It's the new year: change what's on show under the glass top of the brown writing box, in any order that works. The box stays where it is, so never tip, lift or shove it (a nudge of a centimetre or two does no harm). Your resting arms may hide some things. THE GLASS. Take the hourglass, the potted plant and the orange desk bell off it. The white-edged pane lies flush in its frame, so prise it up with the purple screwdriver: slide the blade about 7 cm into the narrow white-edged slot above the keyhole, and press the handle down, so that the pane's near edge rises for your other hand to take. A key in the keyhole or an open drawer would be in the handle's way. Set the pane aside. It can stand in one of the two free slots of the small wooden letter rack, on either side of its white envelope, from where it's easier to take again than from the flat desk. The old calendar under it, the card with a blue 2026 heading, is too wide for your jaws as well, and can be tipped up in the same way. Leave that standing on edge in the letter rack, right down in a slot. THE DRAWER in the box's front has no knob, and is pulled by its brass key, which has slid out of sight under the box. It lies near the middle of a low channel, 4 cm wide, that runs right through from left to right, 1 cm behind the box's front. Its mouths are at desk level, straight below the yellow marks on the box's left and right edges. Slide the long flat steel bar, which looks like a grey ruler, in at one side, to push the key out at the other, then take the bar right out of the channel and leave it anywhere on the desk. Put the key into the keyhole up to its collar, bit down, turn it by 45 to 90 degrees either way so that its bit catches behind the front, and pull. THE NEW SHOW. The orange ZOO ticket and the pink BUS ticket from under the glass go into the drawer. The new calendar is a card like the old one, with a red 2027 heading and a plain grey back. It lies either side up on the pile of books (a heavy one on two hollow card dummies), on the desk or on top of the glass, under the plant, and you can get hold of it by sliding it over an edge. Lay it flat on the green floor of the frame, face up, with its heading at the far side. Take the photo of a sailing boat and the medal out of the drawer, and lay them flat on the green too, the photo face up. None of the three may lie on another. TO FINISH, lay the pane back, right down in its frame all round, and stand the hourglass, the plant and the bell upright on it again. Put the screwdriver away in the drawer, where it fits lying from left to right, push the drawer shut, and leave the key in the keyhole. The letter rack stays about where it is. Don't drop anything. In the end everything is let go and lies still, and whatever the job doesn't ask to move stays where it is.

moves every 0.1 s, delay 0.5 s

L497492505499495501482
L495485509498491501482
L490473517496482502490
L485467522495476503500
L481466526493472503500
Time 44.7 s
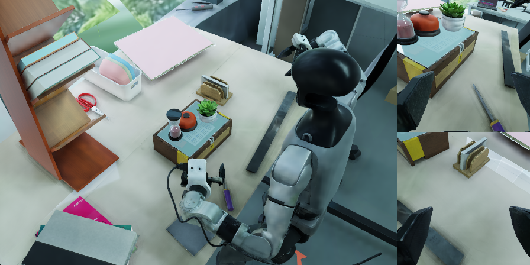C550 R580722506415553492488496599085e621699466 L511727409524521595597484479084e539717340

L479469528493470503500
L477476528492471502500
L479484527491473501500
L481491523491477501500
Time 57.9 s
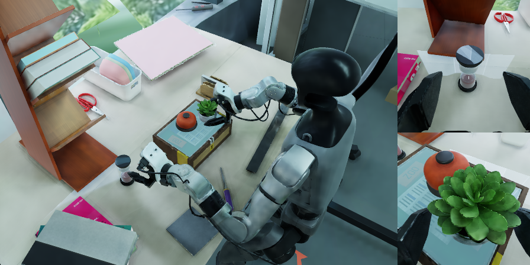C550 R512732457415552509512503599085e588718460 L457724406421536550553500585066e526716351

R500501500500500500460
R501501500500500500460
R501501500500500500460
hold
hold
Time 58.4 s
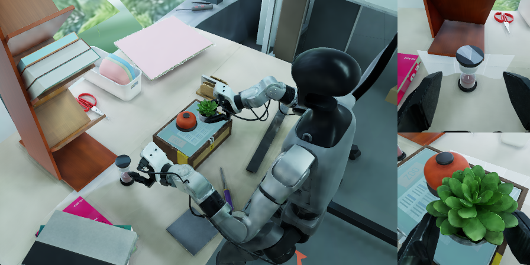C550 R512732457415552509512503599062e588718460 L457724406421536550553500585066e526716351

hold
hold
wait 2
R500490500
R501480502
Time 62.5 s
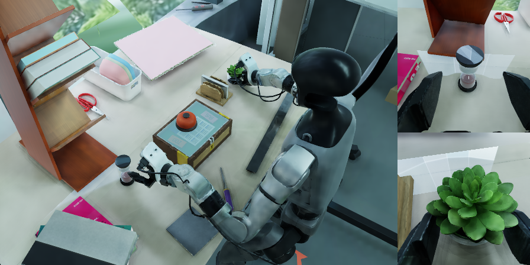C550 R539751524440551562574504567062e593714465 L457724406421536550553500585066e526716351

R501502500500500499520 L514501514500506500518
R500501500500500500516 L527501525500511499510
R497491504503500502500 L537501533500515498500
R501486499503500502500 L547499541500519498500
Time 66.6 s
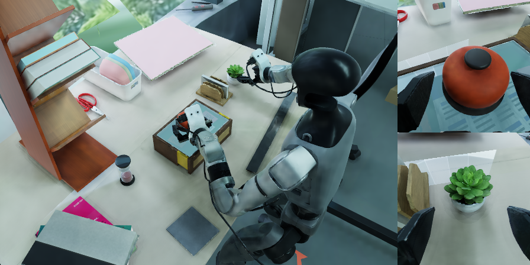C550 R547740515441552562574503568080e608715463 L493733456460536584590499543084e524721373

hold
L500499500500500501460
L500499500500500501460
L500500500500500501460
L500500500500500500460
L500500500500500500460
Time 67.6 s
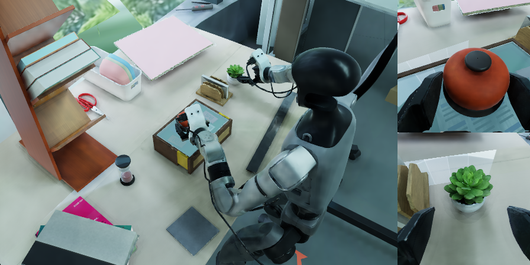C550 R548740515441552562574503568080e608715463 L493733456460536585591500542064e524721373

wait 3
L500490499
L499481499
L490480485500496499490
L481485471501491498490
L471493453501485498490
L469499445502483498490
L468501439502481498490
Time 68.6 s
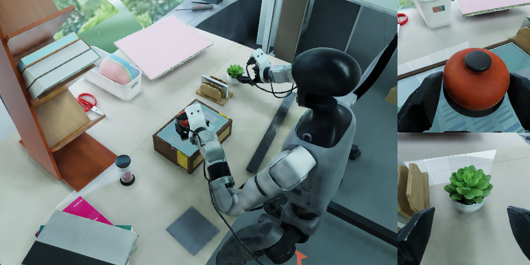C550 R548740515441552562574503568080e608715463 L493731456460535585591501542064e523721372

L468502438503480498490
L468503438504479499490
L468507438503479500490
L465510438503479501490
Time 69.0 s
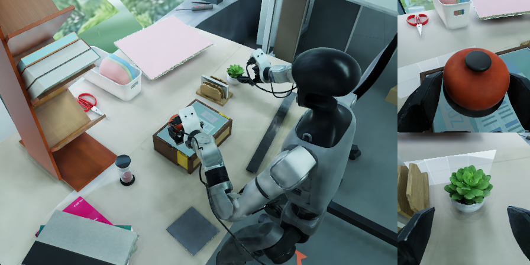C550 R548740515441552562574503568080e608715463 L485727445451536579585500553064e523719366

L463513438502479501490
L461519441500480501490
L461520443498481502490
L463522450497483502490
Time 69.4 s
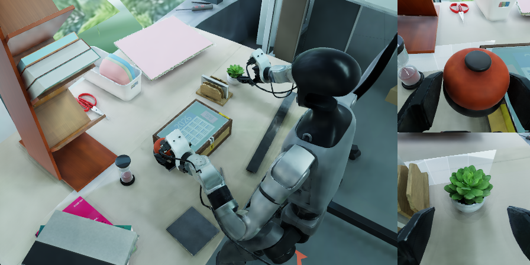C550 R548740515441552562574503568080e608715463 L474731423435537566570497571064e528720354

L466523455497485501490e499504508
L473524466498489501490
L478524473498491501490
L488524483498495501490
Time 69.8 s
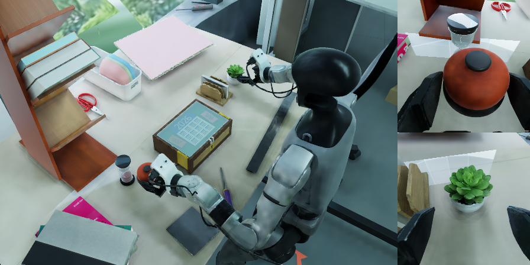C550 R548740515441552562574503568080e608715463 L462736404421536549552496586064e533720349

L495522491498498500490
L500520495
L501518497
L500511497
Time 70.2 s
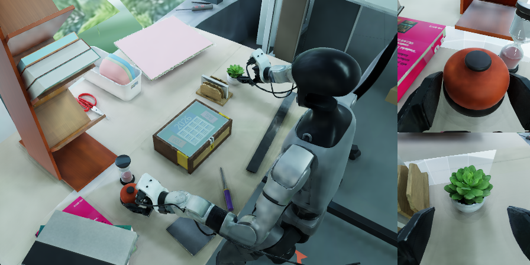C550 R548740515441552562574503568080e608715463 L450744390413535535536498593064e532722352

L501506498
L502505498
L502505498
L502505498
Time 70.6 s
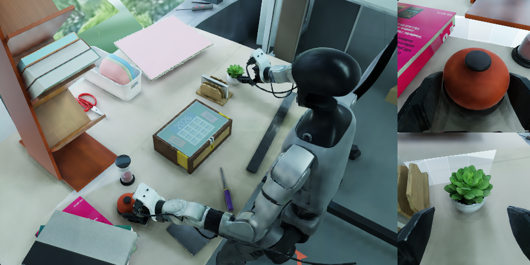C550 R548740515441552562574503568080e608715463 L449751388413536533535499594064e532723354

L502505498
L502505498
L502505498
L502504498
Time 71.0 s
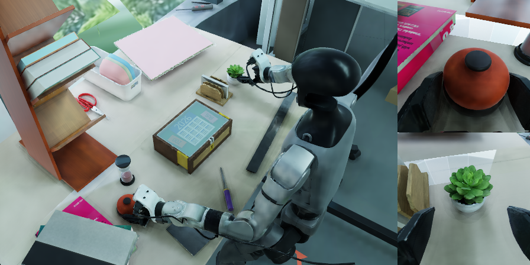C550 R548740515441552562574503568080e608715463 L449751388412535533535499594064e532723355

L502504498
L502504498
L501504499
L501504499
L501504499
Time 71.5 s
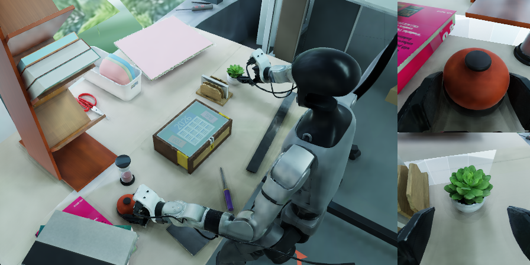C550 R548740515441552562574503568080e608715463 L449751388412534533535500594064e532723355

L501503499
R505500493501494496470 L501503499500500499521
R510500487502487491470 L501503499500500499521
R516501478503479484482 L501502499500499500517
R517503472502474481500 L497492502501500503500
R519503471502472479500 L504490500501500503500
R519503472502472479500 L512488497
R520505474503473478500 L519484494
R521505476503473478500 L522478494502500502500
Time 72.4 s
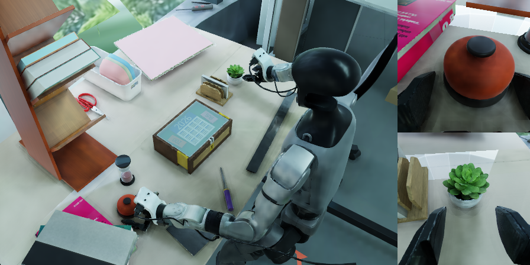C550 R551739513440554558568496573052e612712464 L450754387413538532535500594082e533724355

R521505478503473478500 L519474495502500502500
R521505480503473478500 L516471497503500503500
R521505481504473478500 L510473499503500502500
R522506482504473478500 L507477499502500502500
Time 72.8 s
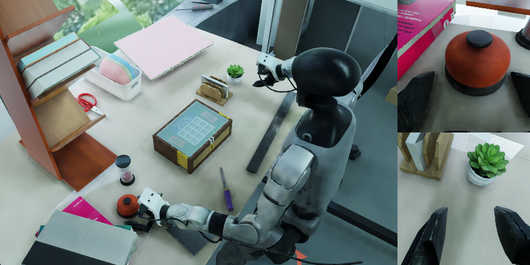C550 R560738504439570537533479592051e620699466 L454754385413538532535502594084e536724351

R521506482504473477500 L502484499
R521506482504474477500 L500491499
R521507482503474476500 L499494499
R522507482504474476500 L499495498
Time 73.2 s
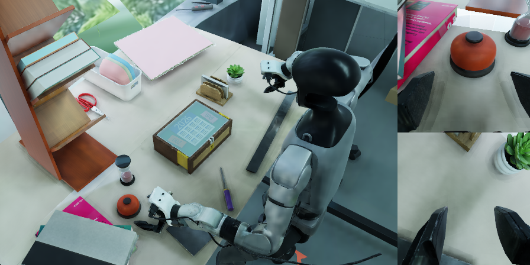C550 R568738498450584522494471596051e623688467 L461747383413537532535501594084e542723345

R522508482504474476500 L499495498
R523508482504474475500 L498496498
R520507483504476477500 L499497499
R519507484504478478500 L499498499
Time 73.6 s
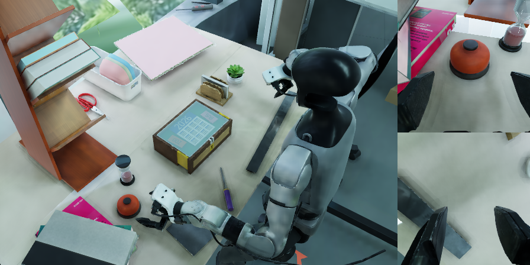C550 R573738493466593513460473588051e622681468 L462744384413537533536501593084e543722344

R516507487503483482500
R513505490503487485500
R510504495502494490500
R506503499502498495500
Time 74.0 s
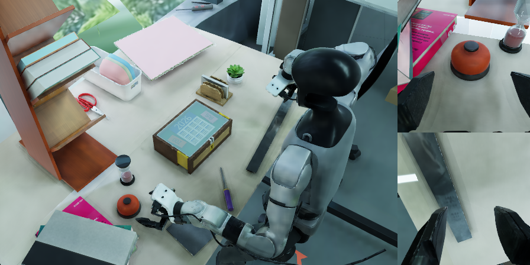C550 R578737486490599509425486565051e620679469 L462743383413536533535501594084e543722343

R504503501
R503502501
R502502501
R502502502
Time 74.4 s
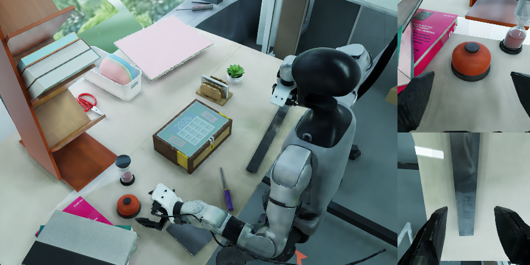C550 R581738482505599512413499549051e618681470 L462743383412536532535501594084e543722343

R502502502
R502501501
hold
hold
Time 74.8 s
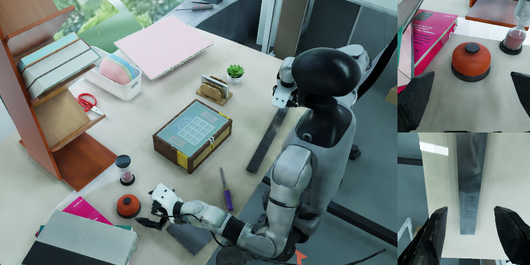C550 R581738482506599512413499549051e618682470 L462743383412535533535501594084e543722343

hold
hold
R501507503
R502513505
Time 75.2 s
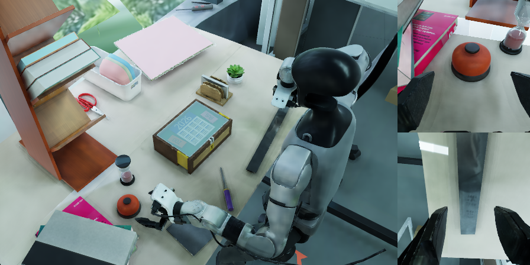C550 R582738482507599513413500549051e618682470 L462743383412535533535501594084e543722343

R502518507500501500500
R502519508
R501517506
R501516504
R500514502
R500513502
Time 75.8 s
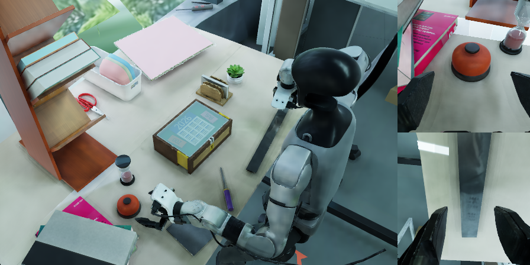C550 R582741483507599512413500550051e618684470 L462743383412535533535501594084e543722343

R500508502
R500504501
hold
hold
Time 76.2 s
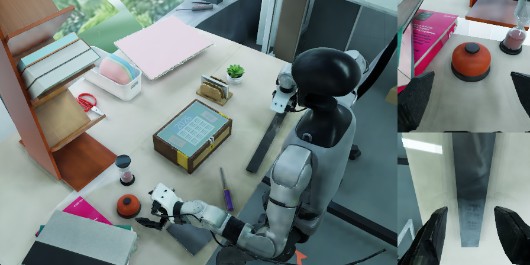C550 R583748485508599512414501551051e617688470 L462743383412535533535501594084e543722343

hold
R499500500500500501460 L508499506501506500460
R500500500500500501460 L516497512501513500460
R500500500500500500463 L523494519501519501470
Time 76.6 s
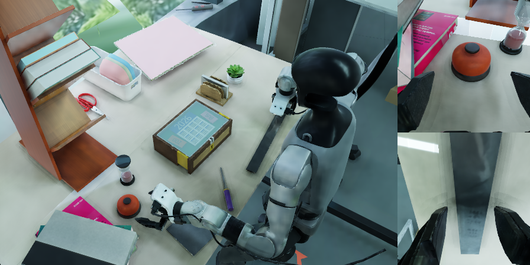C550 R583750485508599512414501551051e617690471 L462743383412535533535501594084e543722343

R500499499499500500468 L526493522502522501489
R500500499499500500468 L528493523503523501500
R500500499499500500468 L528494523502523501500
R500496501 L529494523502523501500
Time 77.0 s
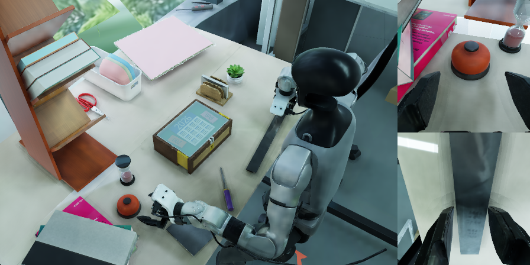C550 R583750485507599513414500550035e617690470 L463743383414536535538501592061e543721342

R500493501 L529494523502523501500
R499494511502500499490 L529495521502523501500
R495495521505500499490 L529495521501523501500
R494496532507500498490 L529495520501522501500
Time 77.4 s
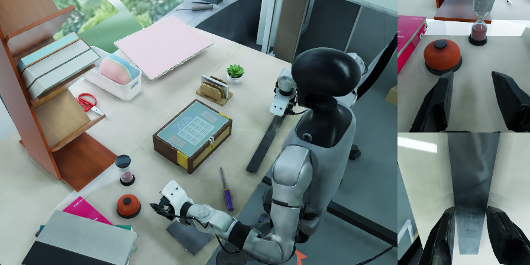C550 R583750485507599513414500550033e617689470 L472741390425535556560500580041e546718338

R496497539509501497490 L530496520501522500500
R498497542509501496490 L530496519501523500500
R498497542509501496490 L530497519501523500500
R498497542509501496490 L529496519501522501500
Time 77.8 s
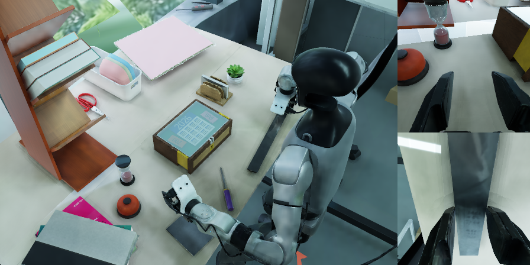C550 R583749487508599512413502550033e616689471 L483739398446532578582498558041e546715335

R499496542509501496490 L529497518501522501500
R499496543509501496490 L530497518501522501500
R500495542509501496490 L528497517501521500500
R500496530507501497490 L519499511500515500500
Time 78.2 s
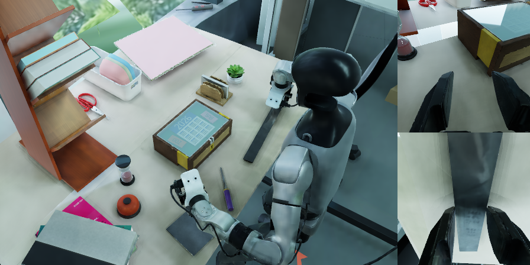C550 R581749498512597519413501550033e612692472 L494736405469530590594498533041e544713335

R501495526507501497490 L516500509500512500500
R500495525507501497490 L515500508500511500500
R499494526507501498490 L515499509500512500500
R500495522506501498490 L513500507500510500500
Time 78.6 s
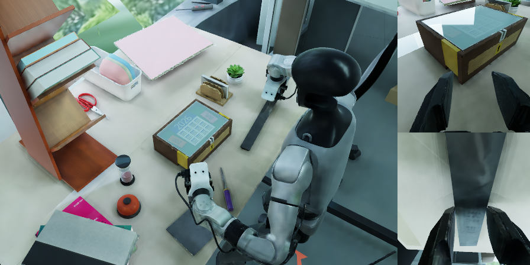C550 R579749509515596525413501550033e607694473 L503735411490528595599499511041e541712335

R501495517505504499490 L511501506500508499500
R500495515504507499490 L509500505500507499500
R499495512504508499490 L508500505500506500500
R499496511503508499490 L507500505500506500500
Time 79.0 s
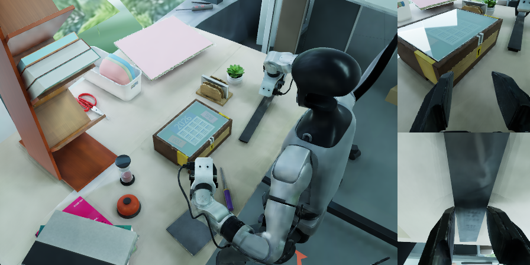C550 R579749516518594530413501550033e601695474 L509734414505527596600499495041e539713337

R500495509503506499490 L506501504500505500500
R501497508503509499490 L503501502
R500499506502511499490
R499499505502509499490
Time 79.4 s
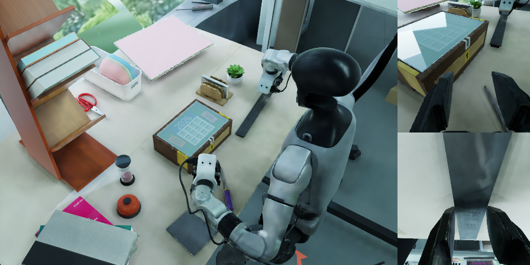C550 R578749521521592532416500554033e597696474 L513733416515527595599499485041e537713338

R502499503502504499490
R503498502
R502498502
R502498502
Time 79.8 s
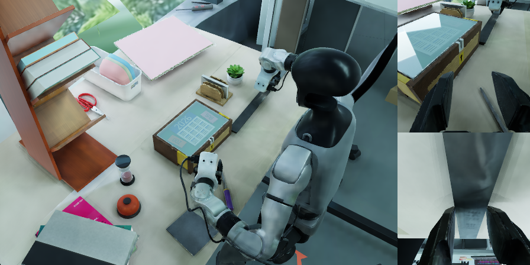C550 R578749522524592531421500561033e592697474 L515733417520527594598500480041e536713339

R502498502
R502498501
R501498501
R501498501
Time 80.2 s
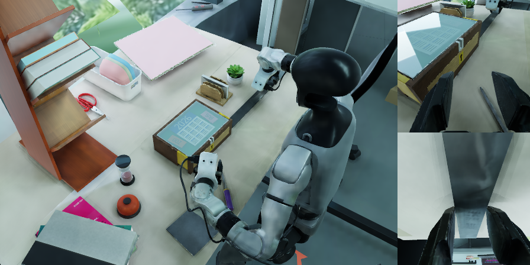C550 R577749523525592531424498565033e590697473 L515733417520527594598499479041e536713339

R500499502
R500499502
R497499500
R493500499
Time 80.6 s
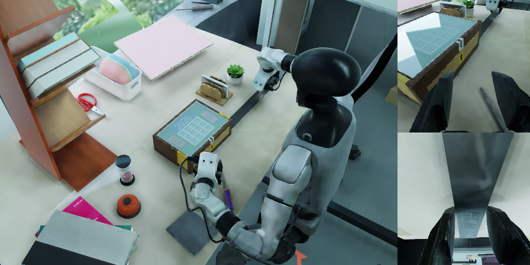C550 R578749523526591531424499565033e590697473 L515733417520527594598499479041e536713339

R491500498500500501490
R492500498
R493500499
R494500499
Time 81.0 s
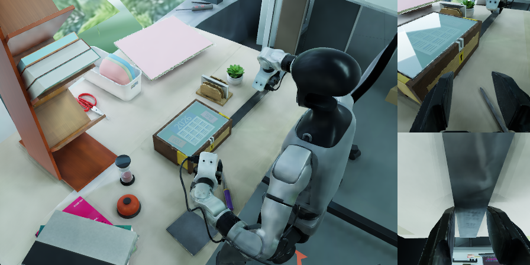C550 R578749523527591531425499566033e590697473 L515733417520527594598499479041e536713339

R495500499
R495500499
R495500499
R496500499
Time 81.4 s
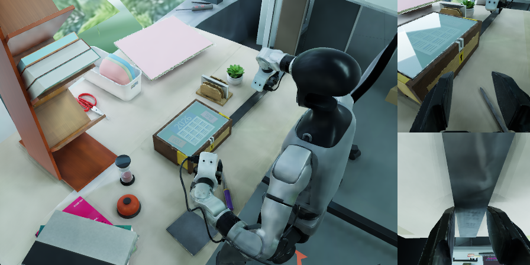C550 R577749523527591532425499566033e589697473 L515733417520527594598499479041e536713339

R496500499
R497500499
R497500499
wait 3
R497500498
R495500496
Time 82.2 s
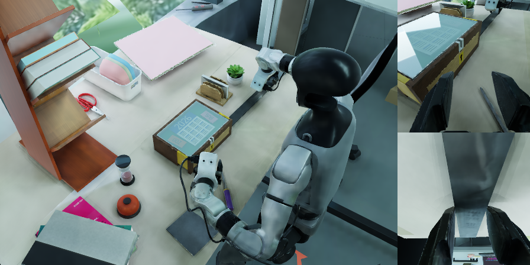C550 R577749522527591531425499566033e588697473 L515733417520527594598499479041e536713339

R496500497
R498500496
R499500495
R499500496
R501500496
R501500496
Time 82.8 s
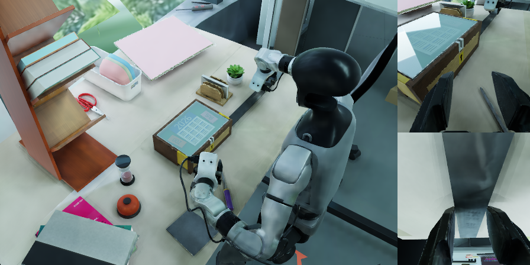C550 R574749522525591532424498565033e588697473 L515733417520527594598499479041e536713339

R501500496
R501500496
R500501495
R501501496
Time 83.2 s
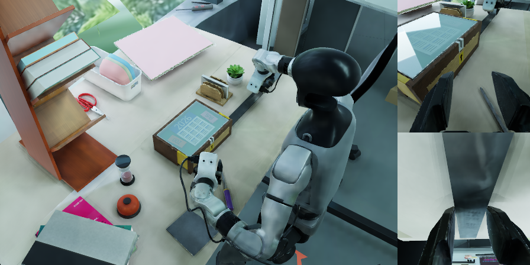C550 R573749520525591532424498565033e589698473 L515733417520527594598499479041e536713339

R503500498
R504501500
R504501501
R505501501
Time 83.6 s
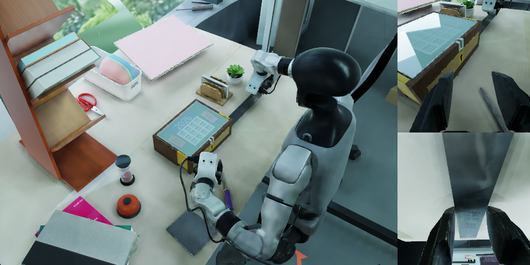C550 R571749518525591532424498565033e589698473 L515733417520527594598499479041e536713339

R504500500
R503500501
R504500501
R503500501
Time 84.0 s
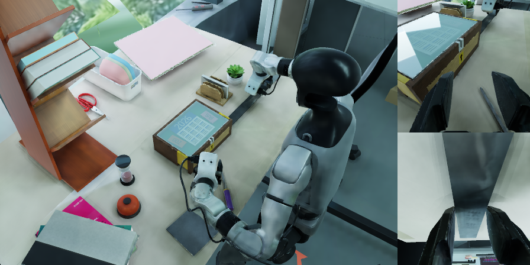C550 R571749517525591532424498565033e589698473 L515733417520527594598499479041e536713339

hold
hold
hold
R497500495495501503490 L496502492495498501500
